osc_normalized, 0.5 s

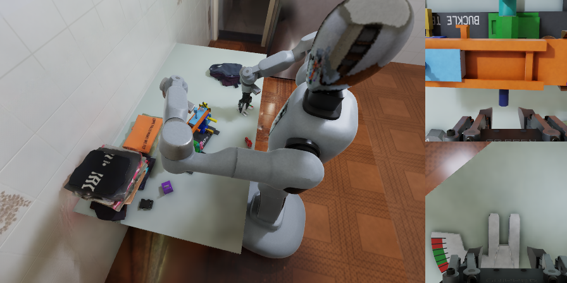R 297 -443 20, 0 0 -100, 49 87 0, 54. L 563 -17 211, 16 -10 -98, 11 99 -8, 32. Camera 134 540 1041, 21 -53 -82, -93 -38 0

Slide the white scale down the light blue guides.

[-0.001, 0.004, -0.016, 0.000, 0.000, 0.000, -0.06, 0.000, 0.000, 0.000, 0.000, 0.000, 0.000, 0.36]
